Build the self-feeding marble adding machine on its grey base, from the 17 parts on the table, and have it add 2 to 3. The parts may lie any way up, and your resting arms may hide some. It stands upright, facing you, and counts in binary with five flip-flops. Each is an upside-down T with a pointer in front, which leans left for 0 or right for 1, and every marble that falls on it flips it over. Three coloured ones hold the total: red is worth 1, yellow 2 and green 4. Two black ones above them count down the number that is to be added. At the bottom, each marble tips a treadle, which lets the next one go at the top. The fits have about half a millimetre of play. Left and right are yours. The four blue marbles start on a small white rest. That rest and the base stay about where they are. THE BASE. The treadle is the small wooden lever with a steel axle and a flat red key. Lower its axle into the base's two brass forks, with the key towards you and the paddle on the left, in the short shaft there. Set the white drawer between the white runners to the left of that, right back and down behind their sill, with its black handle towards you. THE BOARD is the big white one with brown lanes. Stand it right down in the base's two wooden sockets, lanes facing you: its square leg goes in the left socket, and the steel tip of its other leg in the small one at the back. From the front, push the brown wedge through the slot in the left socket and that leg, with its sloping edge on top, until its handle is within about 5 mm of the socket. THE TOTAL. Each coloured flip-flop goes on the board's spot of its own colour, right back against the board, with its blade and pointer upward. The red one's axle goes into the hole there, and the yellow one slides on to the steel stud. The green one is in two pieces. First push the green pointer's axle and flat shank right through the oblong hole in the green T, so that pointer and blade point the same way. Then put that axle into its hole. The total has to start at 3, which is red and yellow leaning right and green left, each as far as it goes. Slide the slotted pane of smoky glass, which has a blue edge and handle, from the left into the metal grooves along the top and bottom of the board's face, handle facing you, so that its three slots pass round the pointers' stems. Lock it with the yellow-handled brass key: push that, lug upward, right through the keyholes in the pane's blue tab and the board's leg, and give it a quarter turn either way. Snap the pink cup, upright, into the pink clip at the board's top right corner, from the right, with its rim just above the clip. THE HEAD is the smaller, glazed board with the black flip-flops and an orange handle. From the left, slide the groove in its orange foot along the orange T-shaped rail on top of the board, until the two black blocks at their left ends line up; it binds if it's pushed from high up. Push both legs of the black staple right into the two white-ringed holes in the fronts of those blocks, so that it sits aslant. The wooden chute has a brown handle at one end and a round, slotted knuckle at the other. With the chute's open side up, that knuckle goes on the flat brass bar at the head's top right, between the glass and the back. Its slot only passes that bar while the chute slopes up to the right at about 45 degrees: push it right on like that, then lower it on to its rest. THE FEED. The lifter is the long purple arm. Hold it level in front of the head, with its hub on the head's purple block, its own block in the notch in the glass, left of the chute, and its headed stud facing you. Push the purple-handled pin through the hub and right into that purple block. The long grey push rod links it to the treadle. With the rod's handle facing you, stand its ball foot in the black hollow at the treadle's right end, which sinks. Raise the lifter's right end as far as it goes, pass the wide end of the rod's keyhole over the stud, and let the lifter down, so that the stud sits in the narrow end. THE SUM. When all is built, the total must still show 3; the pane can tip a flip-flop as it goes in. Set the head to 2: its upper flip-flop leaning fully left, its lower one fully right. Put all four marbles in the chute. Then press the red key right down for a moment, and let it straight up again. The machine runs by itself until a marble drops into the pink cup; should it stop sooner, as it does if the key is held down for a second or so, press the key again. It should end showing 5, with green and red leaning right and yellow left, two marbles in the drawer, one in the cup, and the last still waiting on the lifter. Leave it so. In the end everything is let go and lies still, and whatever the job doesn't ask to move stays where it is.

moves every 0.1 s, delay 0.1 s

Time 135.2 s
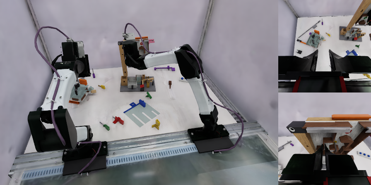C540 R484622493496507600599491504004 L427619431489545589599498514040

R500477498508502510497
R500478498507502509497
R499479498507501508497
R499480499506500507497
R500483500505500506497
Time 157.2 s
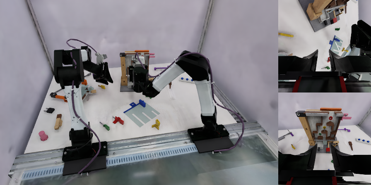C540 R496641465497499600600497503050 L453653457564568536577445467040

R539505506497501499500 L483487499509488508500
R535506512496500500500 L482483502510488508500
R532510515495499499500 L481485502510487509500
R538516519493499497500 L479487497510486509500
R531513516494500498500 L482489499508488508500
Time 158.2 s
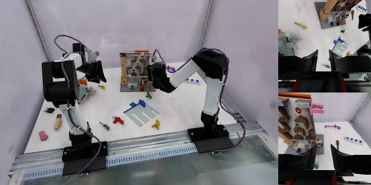C540 R524647475502510599600491499050 L445642446542568560591464477040

R531520505491499501500 L479486501509486508500
R538522505489500501500 L477486497510485509500
R533517504491501502500 L481487500509487507500
R532518501491501502500 L480483502510487507500
R532522497489500503500 L480484502510487507500
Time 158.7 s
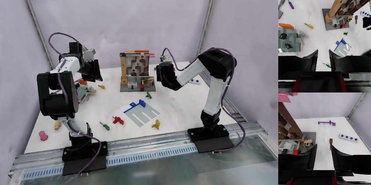C540 R538653479505520598600491497050 L440635442528564572596475485040

R539527495488501503500 L479484498510485508500
R533521497490502503500 L482486501508488507500
R531522494490502504500 L482483501510487507500
R530524491488502506500 L482484501509487507500
R537528488486503506500 L481482497510486508500
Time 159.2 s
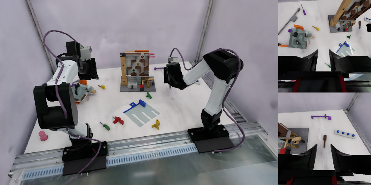C540 R549659479506530595600492496050 L436630437516560579598483493040

R531522490489503506500 L484483500509488507500
R523524502487503508500 L482481497510487507500
R517527514485504509500 L478482494510485508500
R512524516487504509500 L480487496508486507500
R500519523490504506500 L482485498508488506500
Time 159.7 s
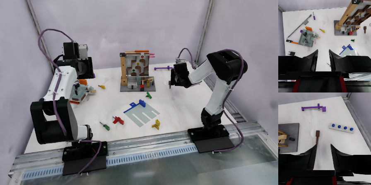C540 R561666481510544589599497490050 L431623432500550586600493504040

R487514520494501504500 L485488501506490504500
R481510523496500502500 L487491503504491503500
R482507521497501502500 L488492503504492503500
R487506515498502502500 L490493504503493502500
R491504512 L492495505503494502500
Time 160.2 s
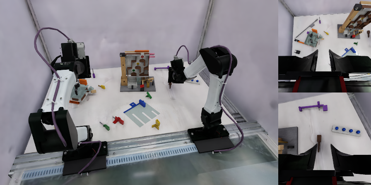C540 R556669490509548587600499490050 L428619429493546589599497510040

R495504510499502501500 L493497506502495501500
R496504510 L494498507501496501500
R497504510 L495499508501496500500
R497504509 L495499508501496500500
R497503509500502501500 L495498508502496500500
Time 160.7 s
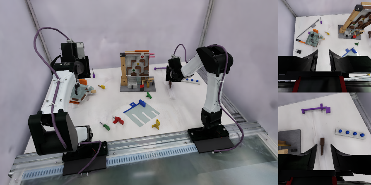C540 R554669493509548587600500490050 L428619429491545589599498511040

R496503508 L496498508502497500500
R498503506 L497497507502498500500
R499503505 L499496506
R500503503 L500496504
R501503503 L500497502
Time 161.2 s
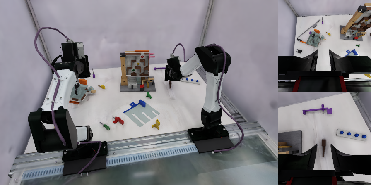C540 R552669494508548587600500491050 L427619431488545588599498514040

R501503503 L500497501
R501503503
R501503502
R501501501
hold
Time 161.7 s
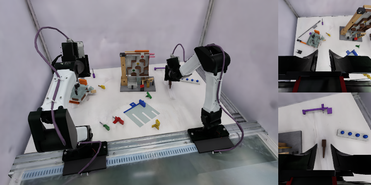C540 R552670495509549587599500490050 L427619431488544589599498514040

hold
hold
hold
hold
hold
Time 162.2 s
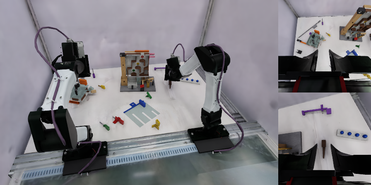C540 R553670495510549587599501488050 L427619431488545589599498514040

R500508503
R500514507499499499500
R500516508
R500513509
R500506510503499501500
R499502512504499502500
R499500511504498502500
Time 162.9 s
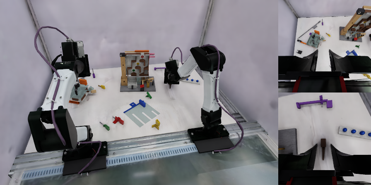C540 R552678496511552585599498488050 L427618431488544589599498514040

R499500511504498502500
R500501510504498502500
R500501509503498502500
R500501509503498501500
R500500508503498501500
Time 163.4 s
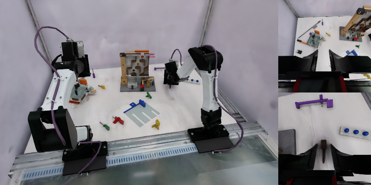C540 R552680497511551585599499488050 L427619431488544589599498514040

R499498508503498502500
R500497507503498501500
R500497506502498501500
R500497506502498501500
R500497506502498501500
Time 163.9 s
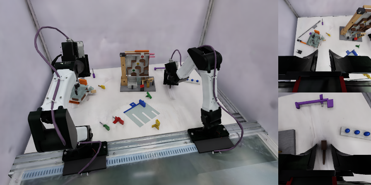C540 R552680498511551585599499488050 L427619431488544589599498514040

R501498506502498501500
R500498505
R500498503
R498498502
R498499500
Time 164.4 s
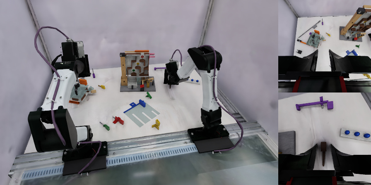C540 R553680499509550586599500489050 L427619431488544589599498514040

R499500500
R500500499
R501500499500500500460
R501500499500500500460
R501501499500500500462
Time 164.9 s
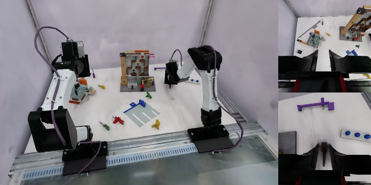C540 R552680499509549587599501490020 L427619431488544589599498514040

R501501499499500500481
R501501499499500500482
R501501499499500500482
hold
R501501499
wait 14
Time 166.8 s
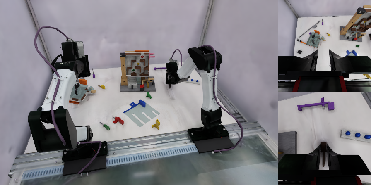C540 R552680499508549587600501490019 L427619431488544589599498514040

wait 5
R501500499500500499518
R501500499500500499518
R501500499500500499516
R500498501
R500498501
R500498501
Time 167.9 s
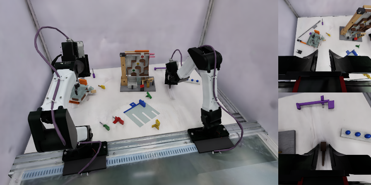C540 R552680499509551586600500490036 L427619431488544589599498514040

R500498501
R499497498
R498496495
R497496494
R499497492501500501500
R498498491
R496498491
R495498494
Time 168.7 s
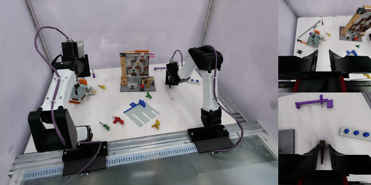C540 R553680497509550586599500490036 L427619431488544589599498514040

R495498496
R495498497
R495498497
R495498497
R495498497
R496498499
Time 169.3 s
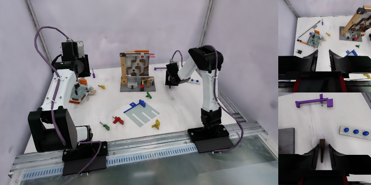C540 R553680496509550586600499490036 L427619431488544589599498514040

R497498500
R499498501
R499498501
R499498501
R499498501
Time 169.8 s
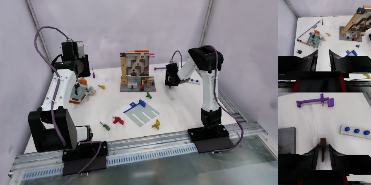C540 R552680495509550586599500490036 L427619431488544589599498514040

R499498501
R500498501
R500498501
R500498501
hold
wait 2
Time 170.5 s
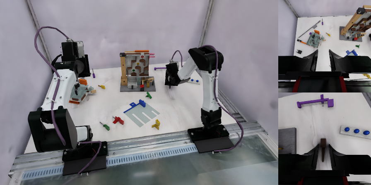C540 R552680496509550586599501490036 L427619431488544589599498514040

hold
R499500501500500500464
R498500501500500500464
R498500501500500500478
R499500501500500500482
R499500501500500500482
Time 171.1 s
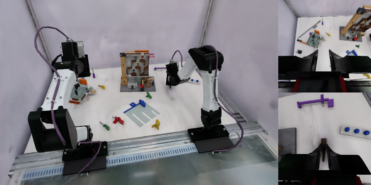C540 R552680496508550586600501490019 L427619431488544589599498514040

R499500501500500500482
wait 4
R498488501501499500490 L515495499498507497500
R497476502 L529490499496513494500
R497476502 L529490498496513494500
R493471494502494499490 L537490496494517493500
R491473484502490497490 L541494492492519492500
R493484481500490496490 L537497492492516492500
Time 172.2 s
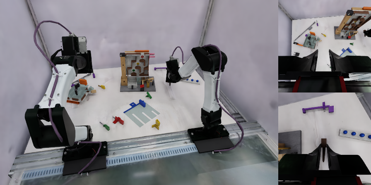C540 R550671495505547588600502493019 L435613431502547588600494501040

R493489481502490495490 L541495490492518491500
R494493485503490495490 L543495488491519491500
R496499487503492495490 L537495489492517492500
R493491490506491497490 L540493489491518492500
R490482494510491498490 L542493486490520491500
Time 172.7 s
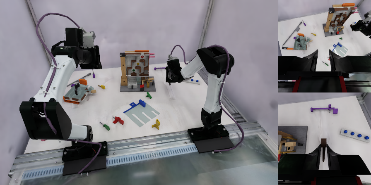C540 R548668489498545589600499502019 L447608430521550584598487483040

R491482496509492499490 L537495488491517492500
R488477490512488498490 L540493487491519492500
R485474484514485496490 L542493484490520492500
R487479483512486496490 L537493486491517492500
R483475483514484496490 L540492486491519492500
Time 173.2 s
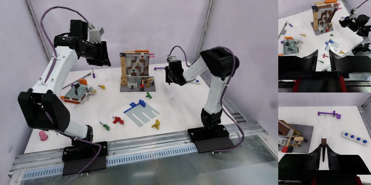C540 R544662484488537592599496514019 L459603429541553574591478464040

R482472484515483496490 L541492484490520491500
R486479485513485496490 L536493485491517493500
R483476482514484495490 L539491484490519492500
R481472481516482495490 L540491482489520492500
R485479483513485496490 L535491484490517492500
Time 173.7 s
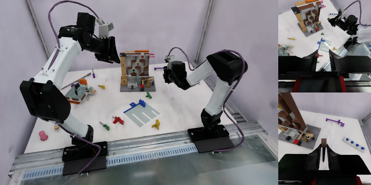C540 R538653476471524593594489532019 L473598426560554559579469448040

R483476481514483495490 L537492483490519492500
R482473479516482495490 L538492480489520492500
R478472473517479494490 L537490482491519493500
R476469470519477494490 L532491485493517494500
R475468470519477494490 L519497486494512496500
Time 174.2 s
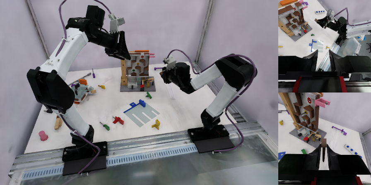C540 R532645468455512588586480547019 L485593425573553543566461436040

R475469470519477493490 L511499488495508497500
R475477469517476491490 L506501489496506498500
R476483468515476490490 L505501490497505498500
R479486472513479491490 L505502491497504498500
R481488477511482492490 L505502491497504499500
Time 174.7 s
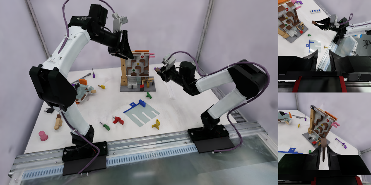C540 R524633457433497574570464562019 L487592424576552538562458434040

R483489481510485493490 L504502492497503499500
R484489484510486494490 L503502494497503499500
R481482480512484494490 L501502497
R478474475515481494490 L500502499
R475469470517478494490 L499502501
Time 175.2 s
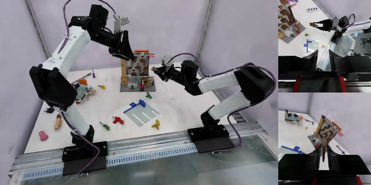C540 R519627450421492560556453568019 L489592421579551534559455433040

R474467468518477493490 L499502502
R474472468518477492490 L499502502
R474476468517477491490 L499502502
R475478467517476491490 L499502502
R476479467517476491490 L499501501
